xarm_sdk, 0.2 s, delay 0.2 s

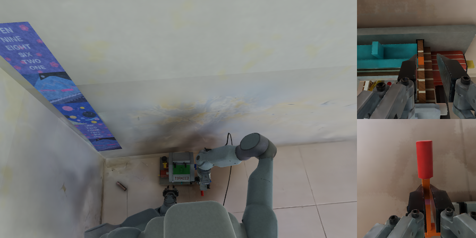R 258 -116 81, -33 2 -94, 6 100 0, 8. L 284 76 76, 55 -3 -84, 6 100 0, 22. Camera 64 36 1572, 41 -3 -91, -8 -100 -1
right.set_servo_cartesian([258.4, -115.7, 80.6, 179.7, -19.5, 176.7])
right.set_gripper_position(67)
left.set_servo_cartesian([283.9, 76.2, 75.6, 179.8, 33.4, 176.2])
left.set_gripper_position(187)

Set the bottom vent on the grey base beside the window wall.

right.set_servo_cartesian([260.4, -95.4, 81.6, 179.6, -19.1, 176.8])
right.set_gripper_position(0)
left.set_servo_cartesian([283.8, 76.0, 75.8, 179.7, 33.4, 176.3])
left.set_gripper_position(188)
